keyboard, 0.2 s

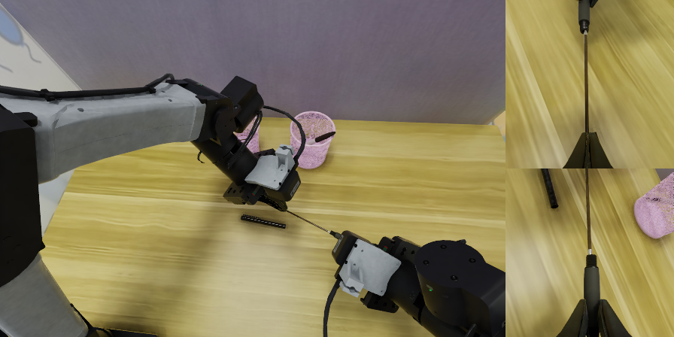R 137 469 119, -40 62 67, 45 -50 74, 9. L 20 467 194, 61 69 -38, -51 -3 -86, 1. Camera 550, -5 86 50, 100 6 0

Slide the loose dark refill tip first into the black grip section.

R> x6 L> d7 s4 x1
